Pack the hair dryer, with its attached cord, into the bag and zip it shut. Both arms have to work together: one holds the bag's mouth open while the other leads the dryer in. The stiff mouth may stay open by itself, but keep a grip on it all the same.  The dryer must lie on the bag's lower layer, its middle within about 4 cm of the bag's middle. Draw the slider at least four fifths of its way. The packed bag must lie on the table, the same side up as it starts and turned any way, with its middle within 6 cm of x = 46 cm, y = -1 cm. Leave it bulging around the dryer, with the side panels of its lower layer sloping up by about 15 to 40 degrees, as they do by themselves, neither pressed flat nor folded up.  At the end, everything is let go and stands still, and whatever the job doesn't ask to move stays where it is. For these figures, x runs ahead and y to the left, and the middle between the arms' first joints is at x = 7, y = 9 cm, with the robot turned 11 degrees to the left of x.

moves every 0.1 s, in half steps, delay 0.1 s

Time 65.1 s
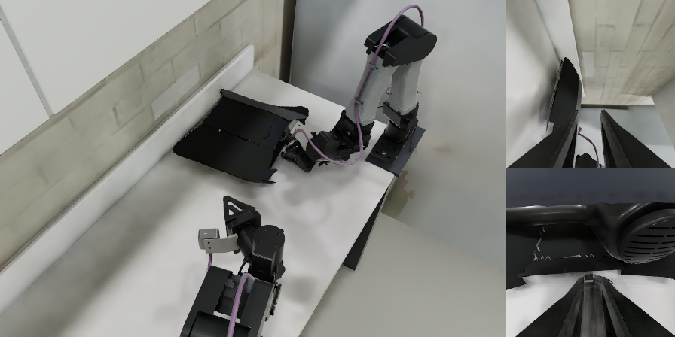C551 R522739455426555540548501588019 L485697386453505588498400505025

R471502438
R474502440
R474502440
R474504440506502501490
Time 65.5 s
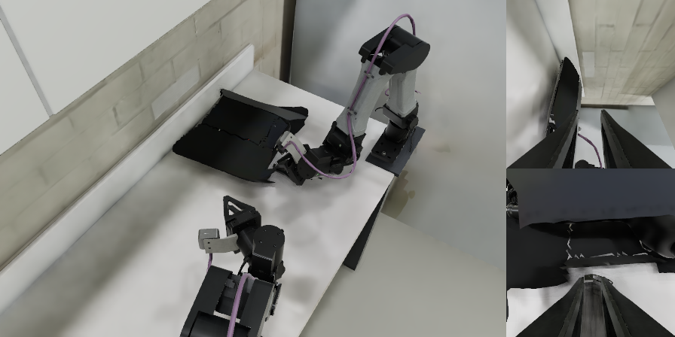C551 R516739443427555540549502587019 L485697386453505588498400505025

R473504438506502501490
R473506438506502501490
R477506445506502501490
R480506453506502501490
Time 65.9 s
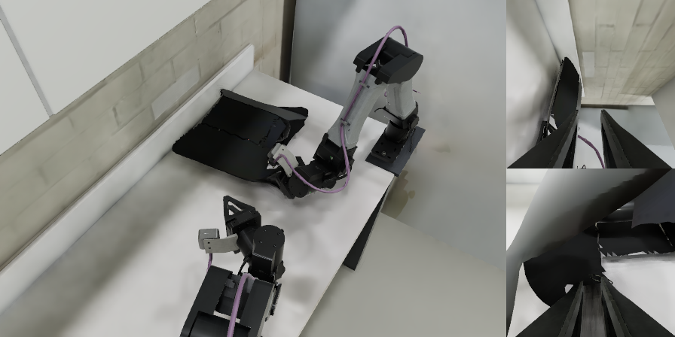C551 R510738433427555540549502587019 L485697386453505588498400505025

R486506462506502501490
R489506465506500501490
R497508476506500501490
R504508487508500500490
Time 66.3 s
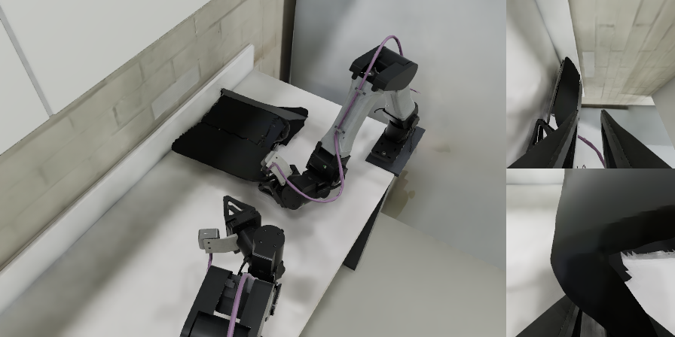C551 R506738426427555541550503587019 L485697386453505588498400505025

R507510495508500500490
R509510496508498500490
R510510498508498500490
R510510498508498500490
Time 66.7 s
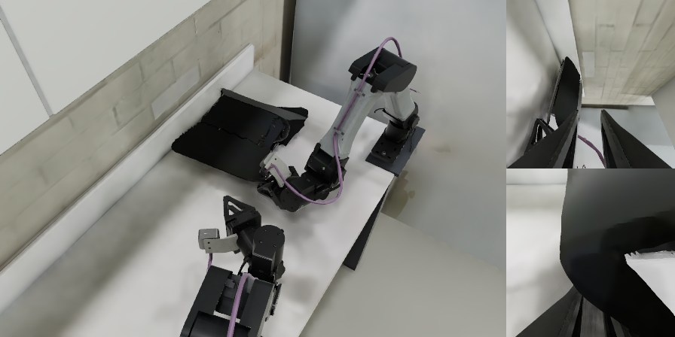C551 R505738425427555541550502587019 L485697386453505588498400505025

R510508498508500500490
R508504500
R504502501
R503502504
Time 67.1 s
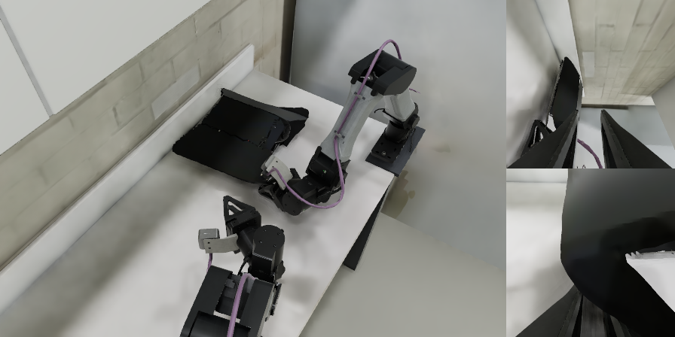C551 R506739425427554541549501587019 L485697386453505588498400505025

R503502504
R503500504
R503500504
hold
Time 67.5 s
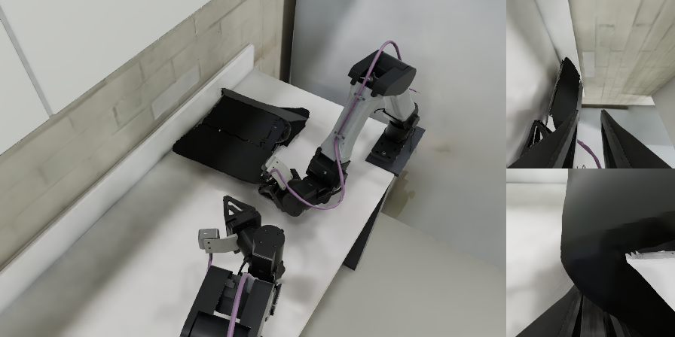C551 R506739425427553542550501587019 L485697386453505588498400505025

hold
hold
hold
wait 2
R500500502502498500516
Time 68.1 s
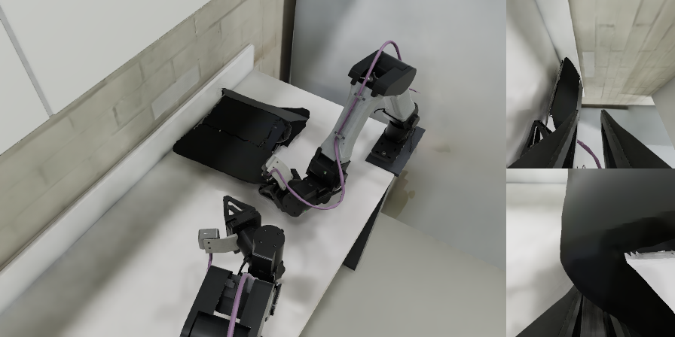C551 R506739425427553542550501587019 L485697386453505588498400505025

R500500502500498500516
R500500502500498500514
R501504504
R501504506
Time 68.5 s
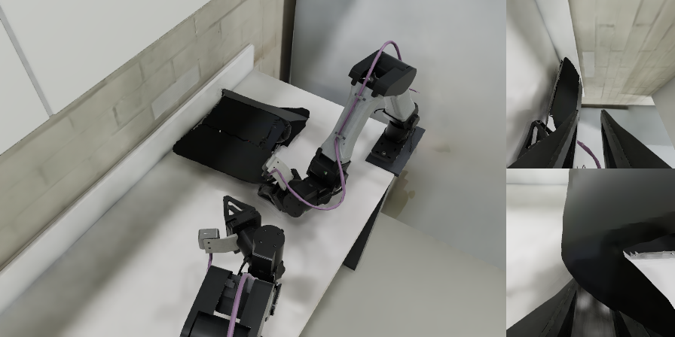C551 R506739425426553542550500587034 L485697386453505588498400505025

R501502504
R516498491
R534494477
R550488476
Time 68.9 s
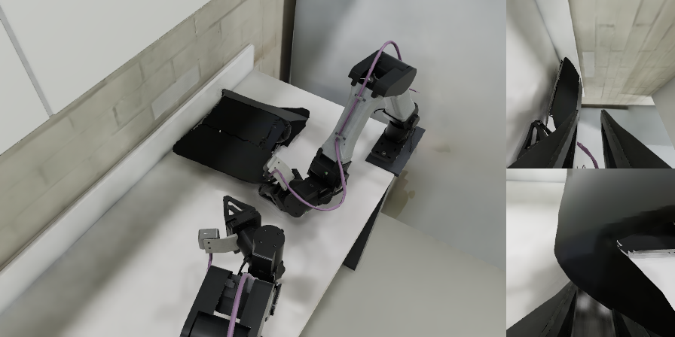C551 R508740425426553542549499587034 L485697386453505588498400505025

R559480480
R563454510498502502500
R567432531499502504500
R569412548499502506500
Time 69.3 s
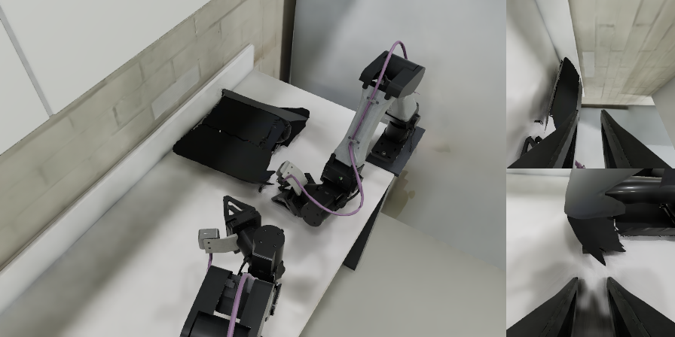C551 R517739422426554540547498588034 L485697386453505588498400505025

R565406550500500508500
R560418547502500508500
R556432546
R544450536505500503500
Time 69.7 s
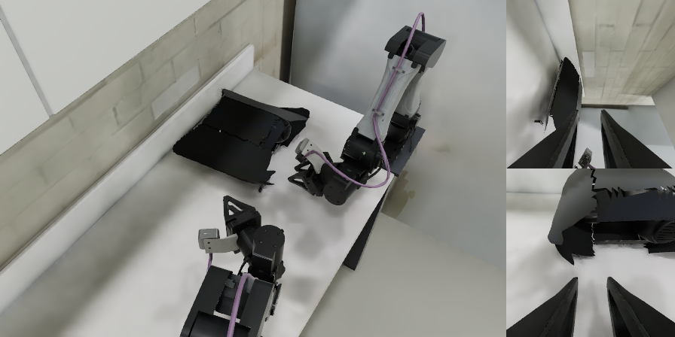C551 R527725428424552539546501589034 L485697386453505588498400505025

R534460530
R521474522
R513484514
R508490511
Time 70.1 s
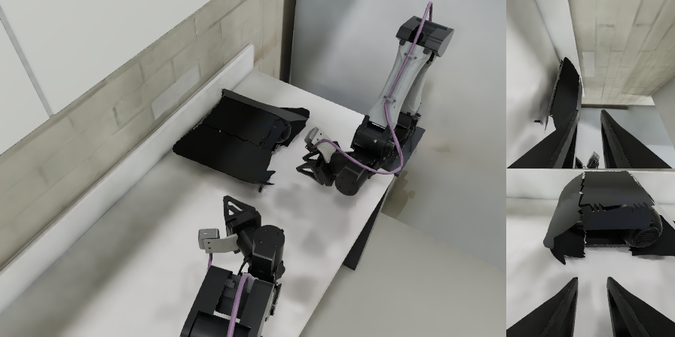C551 R531721432423551539545500589034 L485697386453505588498400505025

R506490509
R505490507
R505490505
R503490504
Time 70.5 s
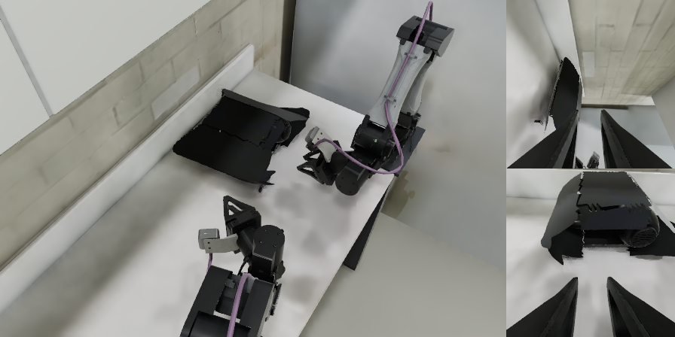C551 R532720432423551539546500589034 L485697386453505588498400505025

R503494504
R500496502
hold
hold
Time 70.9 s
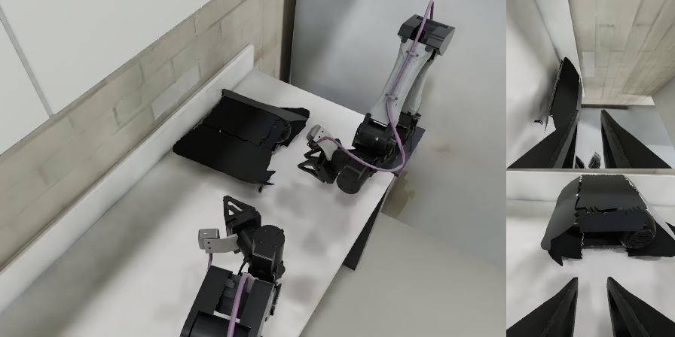C551 R532719433423550540546500589034 L485697386453505588498400505025

hold
hold
hold
hold
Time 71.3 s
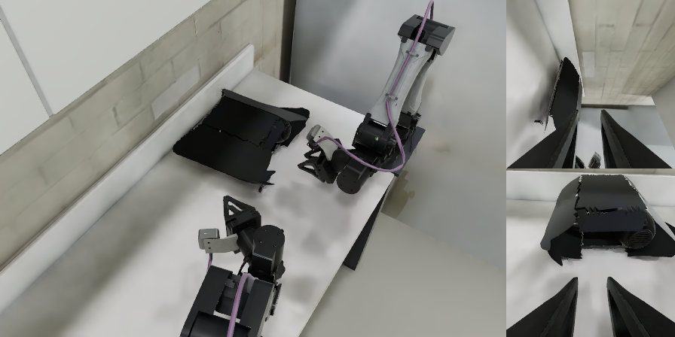C551 R532719433423550540546500589034 L485697386453505588498400505025

hold
hold
hold
hold
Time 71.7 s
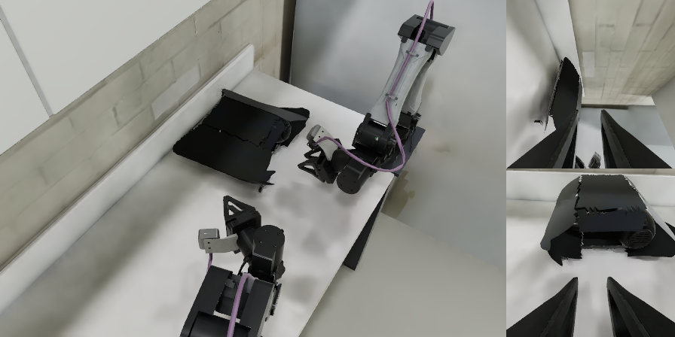C551 R532719433423550540546500589034 L485697386453505588498400505025

hold
hold
hold
hold
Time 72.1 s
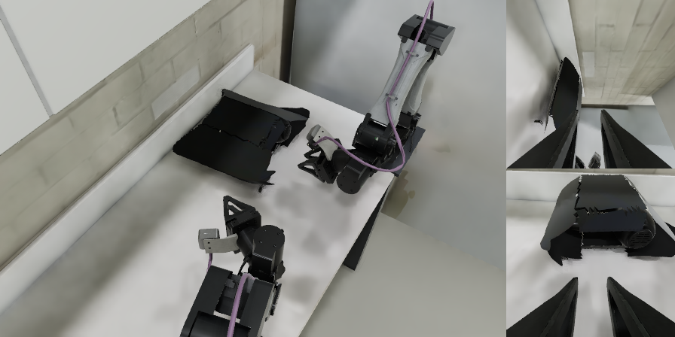C551 R532719433423550540546500589034 L485697386453505588498400505025

done
